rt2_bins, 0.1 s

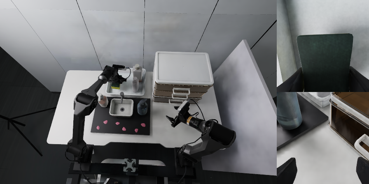R 256 -237 98, 54 63 -56, 76 -65 0, 81. L 496 153 71, 25 -2 -97, -11 -99 -1, 56. Camera -86 -45 1047, 46 3 -89, 4 -100 -1

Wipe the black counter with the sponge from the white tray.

0 128 128 128 128 128 128 47 117 124 142 128 129 129 139
